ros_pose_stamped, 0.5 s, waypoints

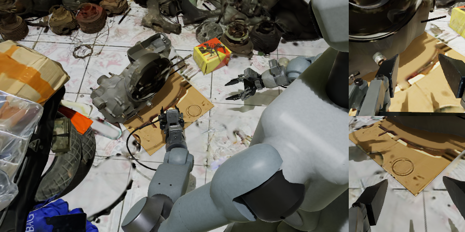R 402 -268 119, 62 59 -52, 69 -73 0, 69. L 506 -32 142, 75 -57 -32, -60 -80 0, 49. Camera -45 481 1321, 37 -36 -86, -70 -71 0
right_pose: {position: {x: 0.4025, y: -0.2675, z: 0.1188}, orientation: {x: -0.809, y: -0.323, z: -0.457, w: 0.180}}
right_gripper: {position: 0.0693}
left_pose: {position: {x: 0.5061, y: -0.0320, z: 0.1424}, orientation: {x: 0.770, y: -0.260, z: 0.552, w: 0.184}}
left_gripper: {position: 0.0488}

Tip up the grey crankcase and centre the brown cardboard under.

right_pose: {position: {x: 0.4029, y: -0.2668, z: 0.1206}, orientation: {x: -0.808, y: -0.323, z: -0.459, w: 0.180}}
right_gripper: {position: 0.0701}
left_pose: {position: {x: 0.5024, y: -0.0320, z: 0.1403}, orientation: {x: 0.772, y: -0.261, z: 0.548, w: 0.185}}
left_gripper: {position: 0.0499}
